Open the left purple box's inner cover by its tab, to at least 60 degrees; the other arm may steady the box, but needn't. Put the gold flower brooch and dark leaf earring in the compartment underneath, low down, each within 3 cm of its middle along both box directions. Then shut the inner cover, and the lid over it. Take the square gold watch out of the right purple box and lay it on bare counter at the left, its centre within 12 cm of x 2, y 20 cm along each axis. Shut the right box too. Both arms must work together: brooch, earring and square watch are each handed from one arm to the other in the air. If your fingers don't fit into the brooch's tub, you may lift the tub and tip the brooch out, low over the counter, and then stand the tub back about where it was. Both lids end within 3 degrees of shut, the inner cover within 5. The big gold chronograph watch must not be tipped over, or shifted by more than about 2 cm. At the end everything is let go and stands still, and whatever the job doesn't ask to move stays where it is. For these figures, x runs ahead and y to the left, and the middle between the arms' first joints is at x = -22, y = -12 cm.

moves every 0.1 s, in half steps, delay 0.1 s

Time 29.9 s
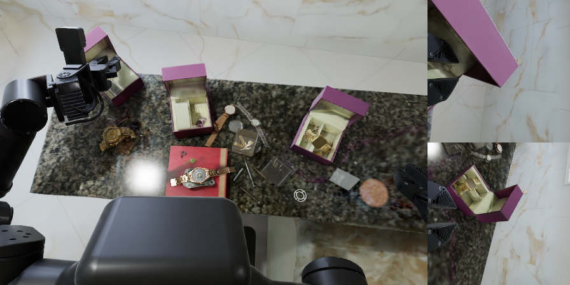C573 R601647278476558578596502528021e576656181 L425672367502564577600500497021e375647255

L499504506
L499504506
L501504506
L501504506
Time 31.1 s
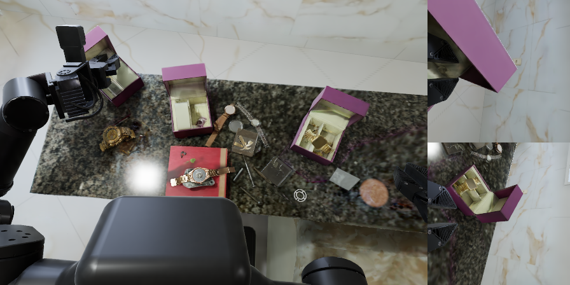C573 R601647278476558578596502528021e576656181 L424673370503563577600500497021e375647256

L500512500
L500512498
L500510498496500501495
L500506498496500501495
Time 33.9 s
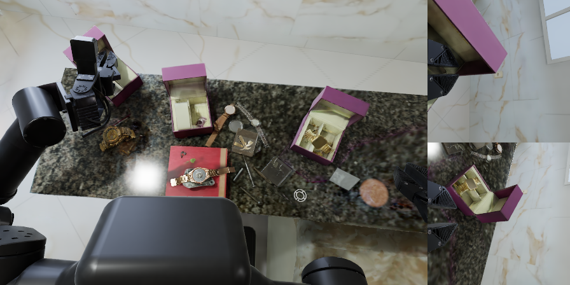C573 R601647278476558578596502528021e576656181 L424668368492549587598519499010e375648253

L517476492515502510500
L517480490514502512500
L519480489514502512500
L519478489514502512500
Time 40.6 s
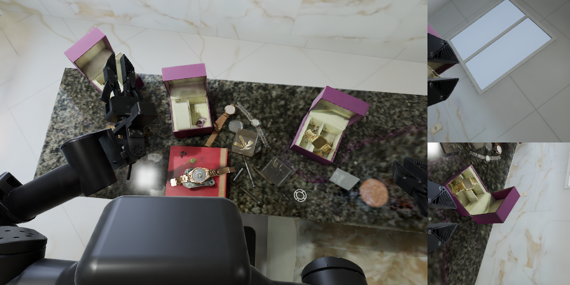C573 R599645282475558577595499532021e579654181 L438649354483491598577560519021e377652250

R481492539501486492500e539472507
R474492544499486492500e544468508
R466492547499484492500e548462512
R460492550499482492500e550458513
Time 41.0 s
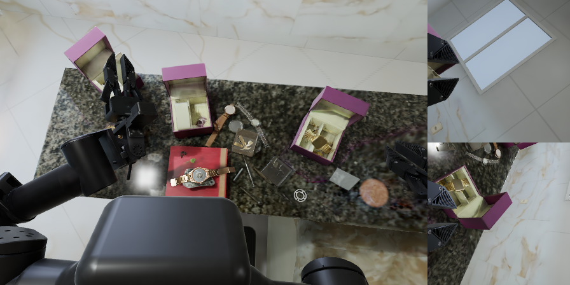C573 R595643291470559575591494541021e587648183 L438649354483491598577560519021e377652250

R454494551499482494500e551454517
R446496552499482496500e551450519
R440500549497482496500e552446523
R434504545495482497500e550442529
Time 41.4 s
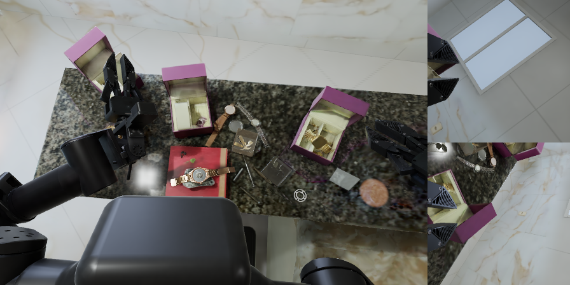C573 R584641302463560571585490552021e597639186 L438649354483491598577560519021e377652250

R427506540496484499500e549440534
R424512535494486499500e545438536
R423518529490488501500e544434542
R420522523486488502500e541430549
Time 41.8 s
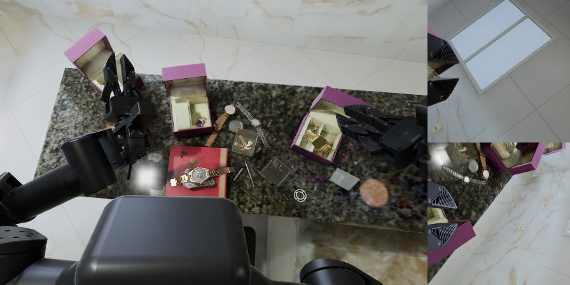C573 R569642310456562565579492561021e607627193 L438649354483491598577560519021e377652250

R424528516484492502500e536430554
R427532510484494500500e530432555
R432538503480496501500e524432557
R435542497478500499500e519432562
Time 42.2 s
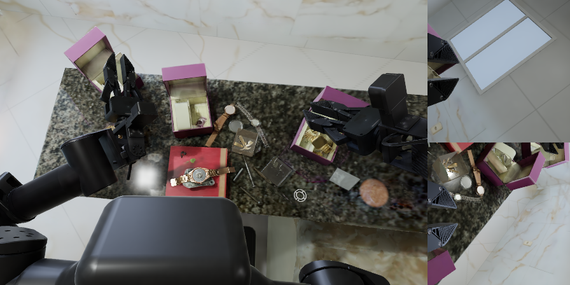C573 R552647313451567556576501565021e614613204 L438649354483491598577560519021e377652250

R442546490475504497500e513436565
R449550483475504495500e507438566
R459552479473506492500e501442566
R466554472470508490500e495444569
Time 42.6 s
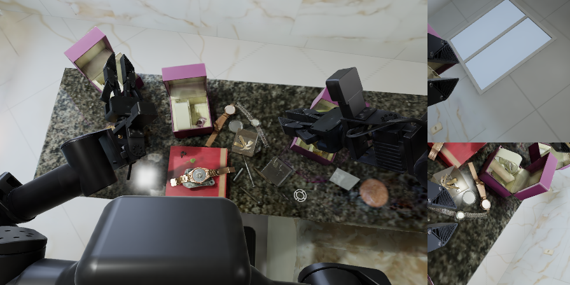C573 R541656311454577545578510562021e616600217 L438649354483491598577560519021e377652250

R474554469472508488500e491448568
R486550470474510483500e487450564
R494546469473510481500e482454563
R499546462473510481500e480460561
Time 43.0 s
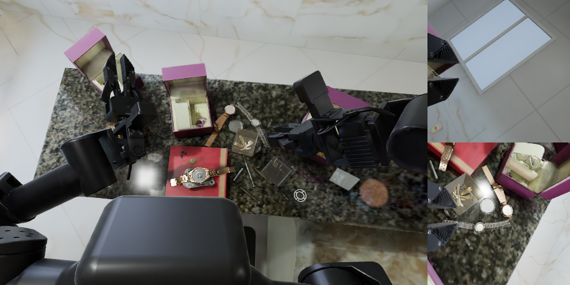C573 R536666305465588531584514553021e614589230 L438649354483491598577560519021e377652250

R505544461475510479500e477464556
R509538460475508477500e475468554
R511534462477508479500e475474552
R513528464481508478500e478478543
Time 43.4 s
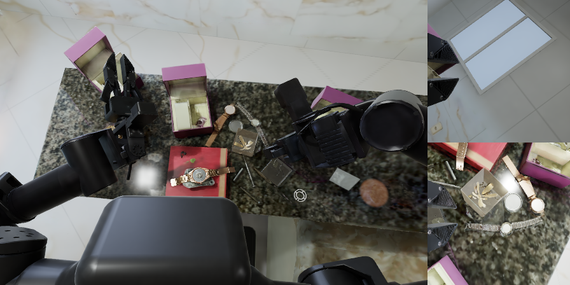C573 R537674297481597516589510544021e609582242 L438649354483491598577560519021e377652250

R515524466481506480500e477480537
R514518470483504482500e478484533
R517514476488504484500e481488527
R511512480490504487500e487490520
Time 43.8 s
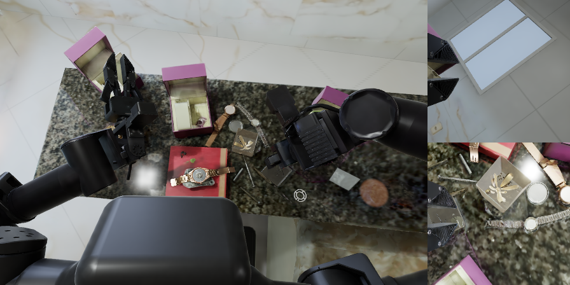C573 R540678290495600505592503539021e605578249 L438649354483491598577560519021e377652250

R508508485493502491500e490494515
R505506491495500495500e493496509
R503502495e498498502
hold
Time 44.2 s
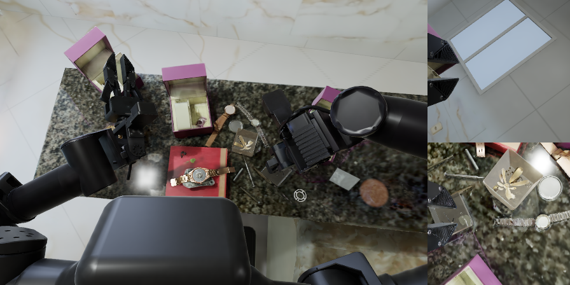C573 R541680287500600500592500538021e603577252 L438649354483491598577560519021e377652250

hold
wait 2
R504512501500502500500
R508524503
R508524501498504502500
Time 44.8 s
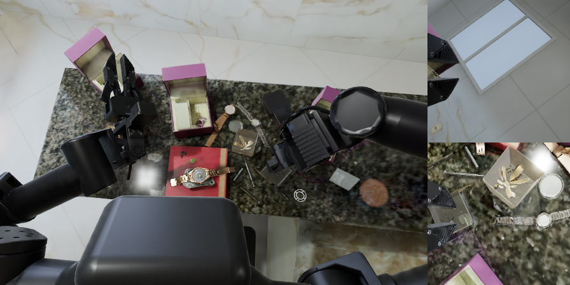C573 R542681288501600500593499538021e603578252 L438649354483491598577560519021e377652250

R502520500
R500520500
R500520498
R498518498
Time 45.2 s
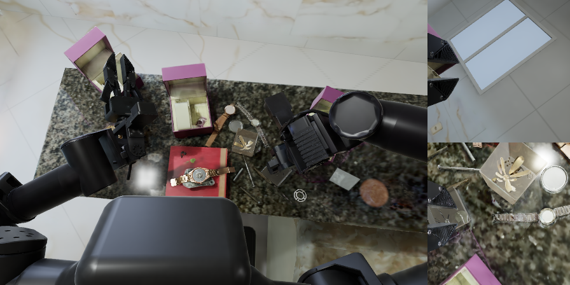C573 R543685288500600500593500536021e604580253 L438649354483491598577560519021e377652250

R496516499
R496516499
R498510498500498500495
R500504498500498500495
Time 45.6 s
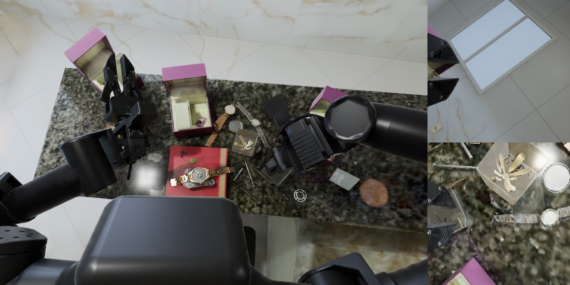C573 R542688288500600500593500536021e603581254 L438649354483491598577560519021e377652250

R500504498500500500495
R499504496500500500491
R499504496500500500491
R497504496498500500492
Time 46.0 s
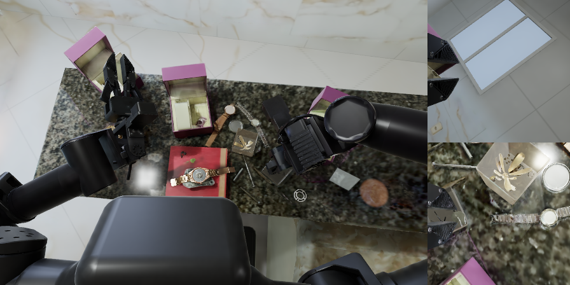C573 R542688288500600501593500537015e603581254 L438649354483491598577560519021e377652250

R497504496498500500493
R497504494498500500494
R499504494498500500495
R499504494498500500495
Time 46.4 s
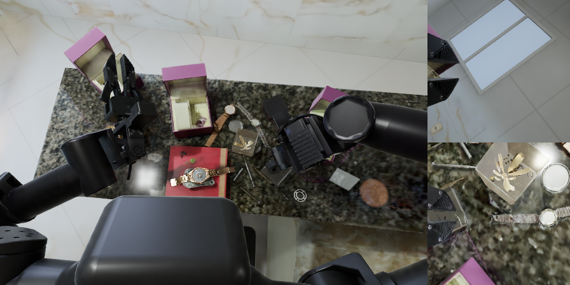C573 R542688288500600500593500537012e603581254 L438649354483491598577560519021e377652250

R499482494498500500505
R499458494
R501444504
R499442508
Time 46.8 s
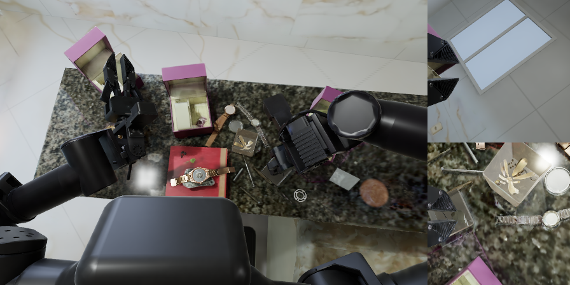C573 R542683286500600498593500536012e603579253 L438649354483491598577560519021e377652250

R499464506
R499486508
hold
hold
